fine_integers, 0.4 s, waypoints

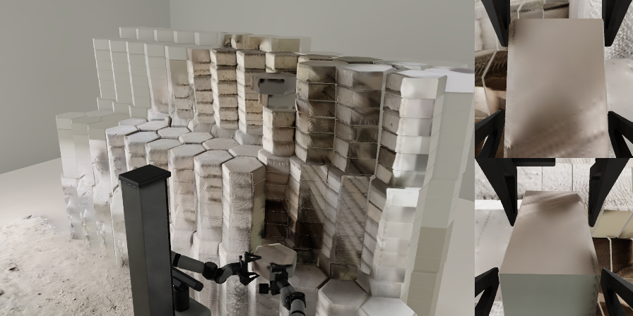R 530 -61 550, 45 89 0, 0 0 100, 90. L 533 20 551, 79 -62 1, 2 1 -100, 90. Base. Camera -871 -1054 1740, 71 61 -34, 65 -76 0
53046,-6056,55049,4569,19649,19586,8982,53319,1989,55110,-7984,16742,-16757,9000,0,0,0

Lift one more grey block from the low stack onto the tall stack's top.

53459,-5484,54932,4460,19724,19536,8985,53766,1755,55142,-8002,16730,-16771,8969,0,0,-4
